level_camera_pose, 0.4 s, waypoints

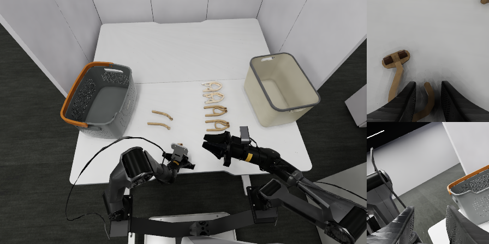R 81 639 274, -96 -12 25, 17 47 87, 34. L -2 978 346, 28 71 64, 91 1 -41, 27. Camera 993, 0 88 48, 100 0 0
R520660319404488525517547587034 L499745337528571564591501459027

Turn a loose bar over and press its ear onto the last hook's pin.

R520660319404488525517547587033 L500738337529571564591500459028
